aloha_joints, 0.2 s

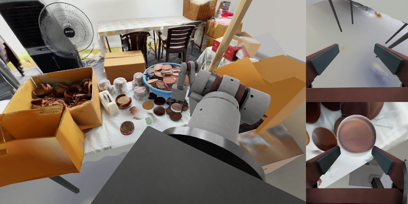R joints 97 -67 -35 -117 11 139 33, 243 -645 75, 0 0 -100, -99 -14 0, 74. L joints -80 -88 102 -103 13 45 -18, 646 397 -81, 75 0 -66, 2 -100 2, 78. Torso joints 515. Base. Head -60 44. Camera 81 -52 727, 35 -62 -70, -87 -50 0
[-1.400, -1.536, 1.777, -1.790, 0.222, 0.789, -0.322, 1.00, 1.685, -1.167, -0.611, -2.048, 0.200, 2.433, 0.575, 0.94, 0.515, 0.000, 0.000, 0.000, -1.048, 0.768]

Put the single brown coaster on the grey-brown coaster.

[-1.400, -1.536, 1.777, -1.790, 0.222, 0.789, -0.322, 1.00, 1.760, -1.204, -0.757, -2.072, 0.157, 2.454, 0.699, 0.76, 0.515, 0.000, 0.000, 0.000, -1.047, 0.768]
